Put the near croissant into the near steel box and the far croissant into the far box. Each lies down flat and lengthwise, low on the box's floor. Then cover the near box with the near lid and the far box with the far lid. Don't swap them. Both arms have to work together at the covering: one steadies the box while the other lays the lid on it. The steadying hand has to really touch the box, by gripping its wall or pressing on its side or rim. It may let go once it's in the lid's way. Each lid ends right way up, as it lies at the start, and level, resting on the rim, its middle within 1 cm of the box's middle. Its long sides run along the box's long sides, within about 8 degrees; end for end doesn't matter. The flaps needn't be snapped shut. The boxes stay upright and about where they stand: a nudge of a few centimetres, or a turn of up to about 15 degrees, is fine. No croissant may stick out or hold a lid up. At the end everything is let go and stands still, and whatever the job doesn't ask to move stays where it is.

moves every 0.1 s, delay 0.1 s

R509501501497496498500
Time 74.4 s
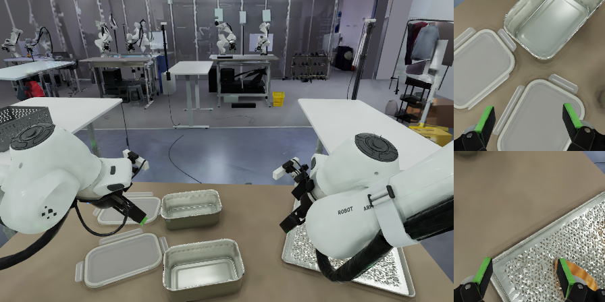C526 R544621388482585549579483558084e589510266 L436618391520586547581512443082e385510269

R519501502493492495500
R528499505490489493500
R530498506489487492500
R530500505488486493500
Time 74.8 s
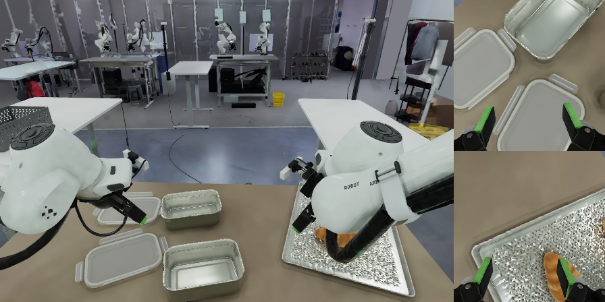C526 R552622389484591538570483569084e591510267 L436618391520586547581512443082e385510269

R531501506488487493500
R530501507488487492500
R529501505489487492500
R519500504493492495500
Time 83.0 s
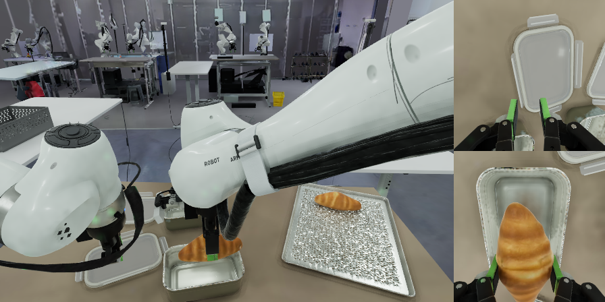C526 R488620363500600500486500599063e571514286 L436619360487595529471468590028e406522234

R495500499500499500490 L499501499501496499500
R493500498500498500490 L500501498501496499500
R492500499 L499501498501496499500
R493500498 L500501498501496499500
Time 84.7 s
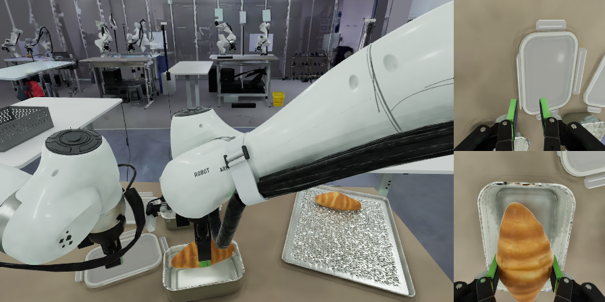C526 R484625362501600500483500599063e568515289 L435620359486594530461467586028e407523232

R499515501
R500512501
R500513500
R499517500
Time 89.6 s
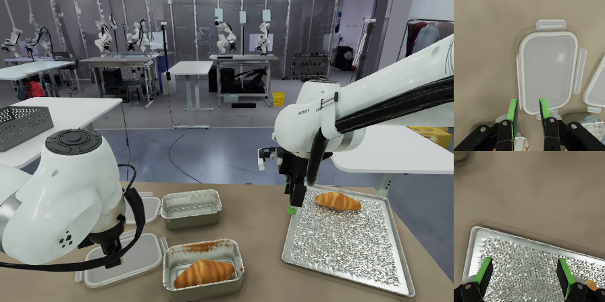C526 R543617400488599504512498599084e583513289 L435620359486594530461467586028e407524232

R526503517501503503500
R525503517500504503500
R525502518500504503500
R526502518500503502500
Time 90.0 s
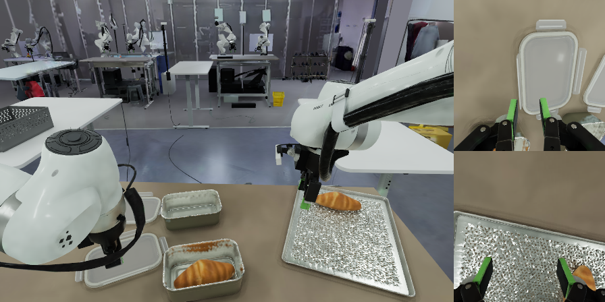C526 R555618407485599506518497598084e584514293 L435620359486594530461467586028e407524232

R525502517500503502500
R525502517500503503500
R525502518500503503500
R526502517500503503500
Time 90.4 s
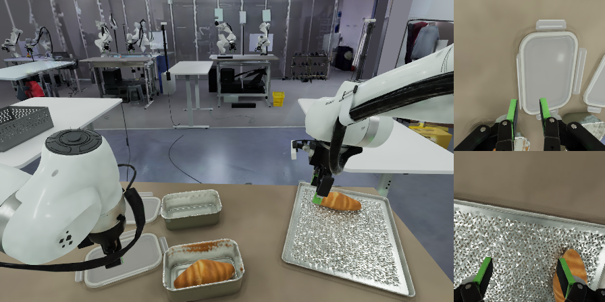C526 R566619415482598507524497597084e585515297 L435620359486594530461467586028e407524232

R525502517500503503500
R525502517500504503500
R525502518500504502500
R524502518500503502500
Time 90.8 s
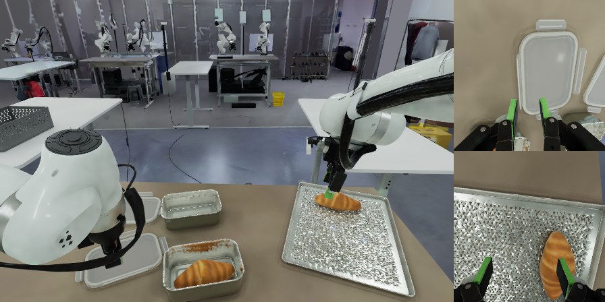C526 R577620422480598509529498596084e586518303 L435620359486594530461467586028e407524232

R514501510
R513500508500501502500
R511499508500502502500
R515501511500502502500
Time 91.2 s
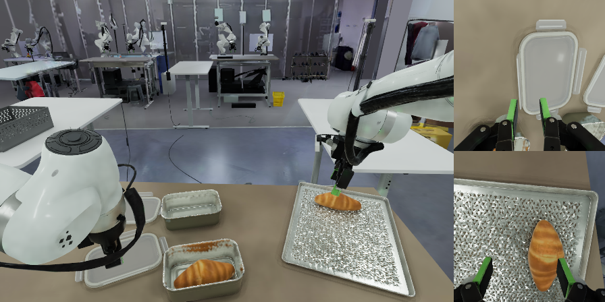C526 R584621426479597509532498595084e587520307 L435620359486594530461467586028e407524232

R511502508
R506500506500501502500
R505499504
R507500504
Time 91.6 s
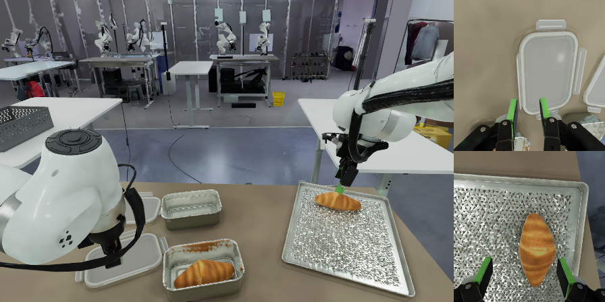C526 R589621430477597510535499594084e588521310 L435620359486594530461467586028e407524232

R506501504500501501500
R504500505
R506499504
R506500504
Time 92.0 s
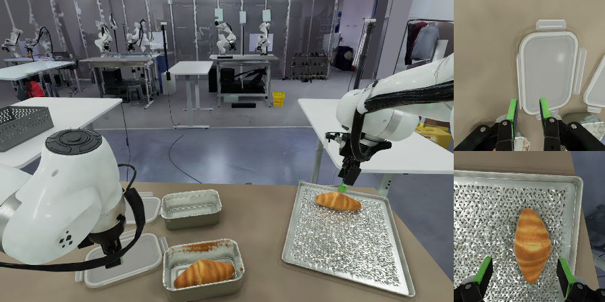C526 R592622431477597510536499593084e589522312 L435620359486594530461467586028e407524232

R503500502
hold
hold
hold
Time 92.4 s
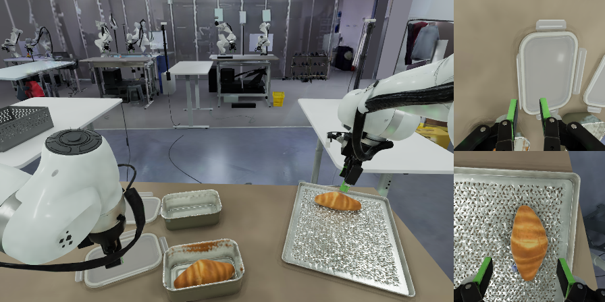C526 R593622432477597510536499593084e589523313 L435620359486594530461467586028e407524232

hold
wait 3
R500509502500501501500
R499519504
R500528507500502501500
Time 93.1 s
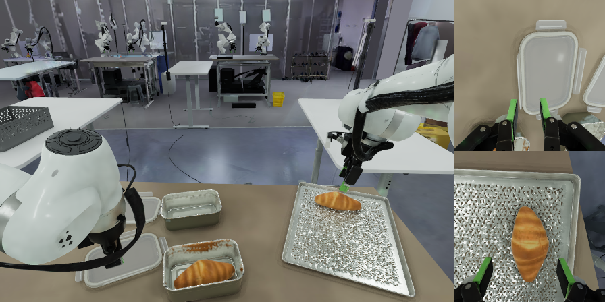C526 R593623432476597510536500593084e589523313 L435620359486594530461467586028e407524232

R499528507
R500514505
R500511503
R500512502
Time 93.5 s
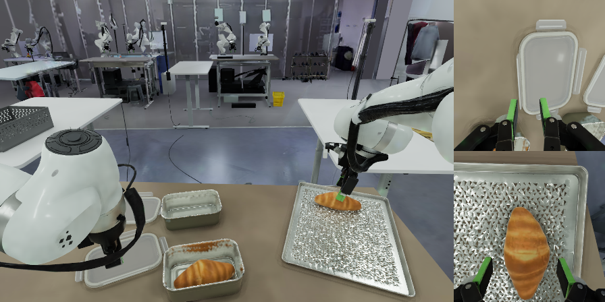C526 R593632434475596510538500593084e589526318 L435620359486594530461467586028e407524232

R500517501
R500513502
R499507501
R500506501
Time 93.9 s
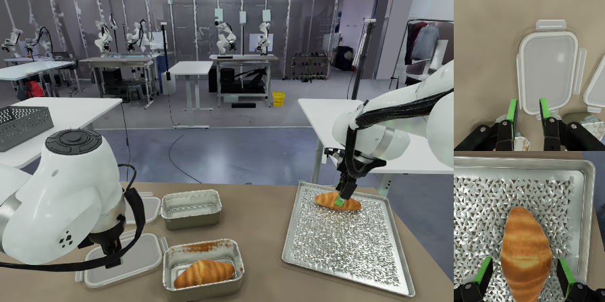C526 R593637434475596510538500593084e589528319 L435620359486594530461467586028e407524232

R500509501
R500510502
R499509501
R500505501
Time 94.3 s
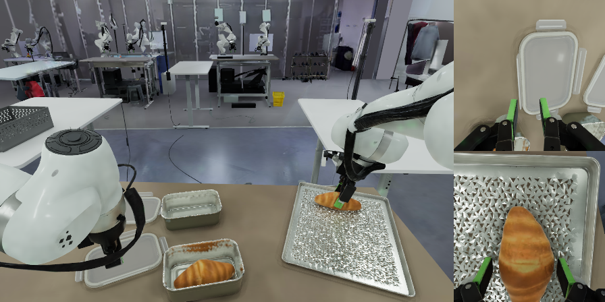C526 R593640434475596510538500593084e589529320 L435620359486594530461467586028e407524232

R501504501500500501460
R500503501500500501460
R500503501500500500460
R499501501500500500460
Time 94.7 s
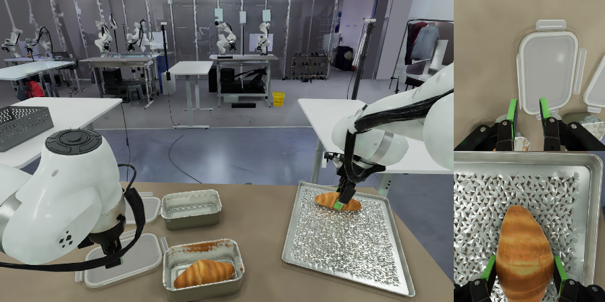C526 R593641434474596510538500593068e589529321 L435620359486594530461467586028e407524232

R499501501500500500460
R500501501500500500460
R500501501500500500460
hold
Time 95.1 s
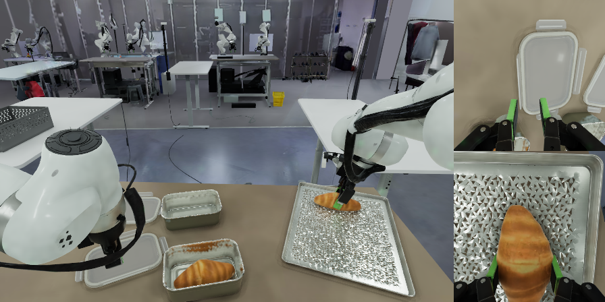C526 R593641434474596510538500593063e589529320 L435620359486594530461467586028e407524232

R495486500
R491470499
R473459496500497499490
R461461493500495499490
R458473494500496499490
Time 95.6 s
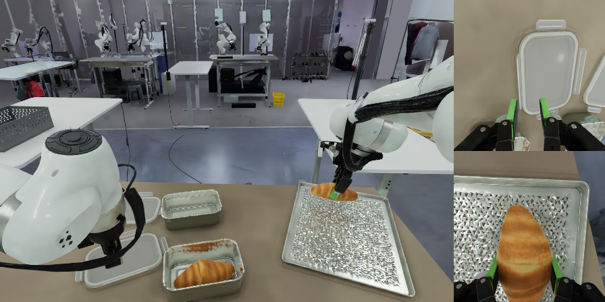C526 R585629434474596510535500594063e588526316 L435620359486594530461467586028e407524232

R466479495500497499490
R474482494499497500490
R473482495499497500490
R472486496500497500490
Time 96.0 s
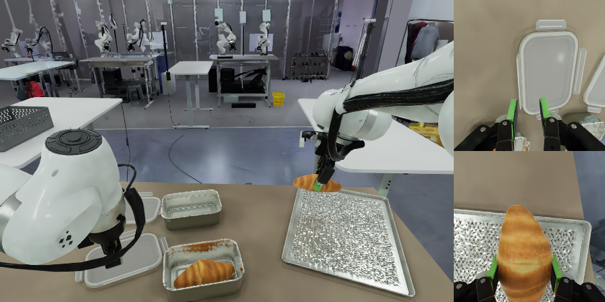C526 R570621432474596508530500595063e585523312 L435620359486594530461467586028e407524232

R472488496500497499490
R471491494500496499490
R470492495500496499490
R470495495500496500490
